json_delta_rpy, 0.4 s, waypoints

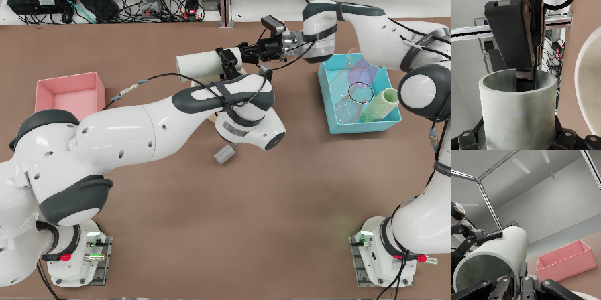R 555 -8 297, -29 95 12, 84 31 -44, 6. L 525 25 315, 88 43 -19, -23 4 -97, 74. Camera -62 -14 1057, 35 2 -94, 0 -100 -2

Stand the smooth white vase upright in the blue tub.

{"right": {"position": {"x": -7.0, "y": -87.2, "z": 33.1}, "rotation": {"roll": -31.3, "pitch": 5.3, "yaw": -1.5}, "grip": 0.00}, "left": {"position": {"x": -6.0, "y": -80.4, "z": 13.1}, "rotation": {"roll": -30.8, "pitch": 6.8, "yaw": -0.3}, "grip": 0.39}}
